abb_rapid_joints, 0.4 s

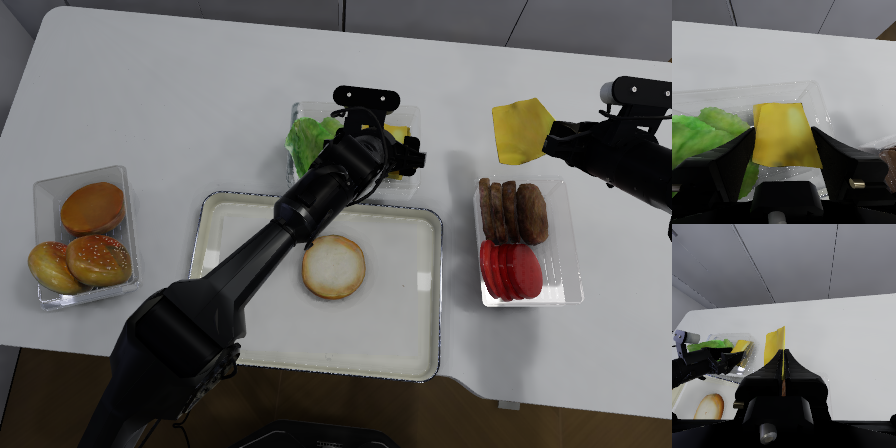R joints -3 106 -89 39 40 -30, 510 -245 185, 67 34 -66, 19 -94 -29, 1. L joints -34 137 -125 8 46 -34, 530 -28 56, 56 -21 -80, -13 -98 17, 71. Camera 156 11 759, 33 3 -95, 11 -99 1
T_ROB_R: MoveAbsJ [-2.7,106.2,-89.0,39.2,40.3,-29.8], vmax, fine, tool0;
T_ROB_R: g_MoveTo 1.2;
T_ROB_L: MoveAbsJ [-33.9,136.8,-125.1,8.1,45.6,-33.8], vmax, fine, tool0;
T_ROB_L: g_MoveTo 71.4;

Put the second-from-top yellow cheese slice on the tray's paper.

T_ROB_R: g_MoveTo 0.2;
T_ROB_L: MoveAbsJ [-33.6,132.3,-122.2,8.0,44.5,-33.7], vmax, fine, tool0;
T_ROB_L: g_MoveTo 68.1;
